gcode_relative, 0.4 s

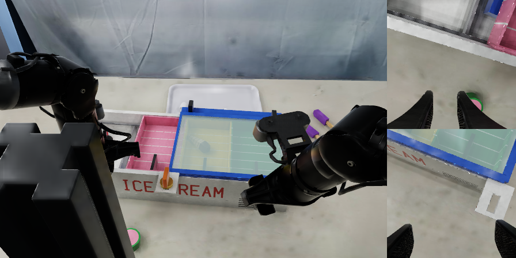R 187 -173 151, 40 15 -91, 35 -94 0, 74. L 239 137 110, 4 1 -100, 20 -98 0, 22. Camera -157 -48 592, 75 2 -66, 3 -100 0

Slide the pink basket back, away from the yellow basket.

T1 G91 G1 X0.0 Y0.0 Z0.0 A0.0 B0.0 C0.0 S74.4
T2 G91 G1 X42.0 Y-9.6 Z7.2 A-0.5 B-3.6 C-6.2 S22.4
